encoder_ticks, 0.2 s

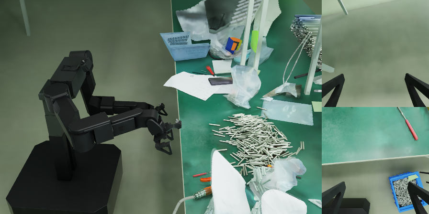R joints -96 58 92 -88 -91 -30 64, 672 -376 83, 50 0 -87, 0 -100 0, 99. L joints 5 -9 0 85 0 0 -35, 601 283 -261, 82 11 -56, 2 -99 -16, 99. Torso joints 200. Base. Camera 744 -1715 1212, -7 82 -56, 100 9 0
954,2703,3091,1051,1011,1703,2777,99,2106,1940,2048,3017,2051,2052,1648,99,200,0,0,2048

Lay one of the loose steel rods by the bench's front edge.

954,2703,3091,1051,1011,1703,2777,99,2106,1940,2048,3017,2051,2052,1648,99,200,10,0,2055
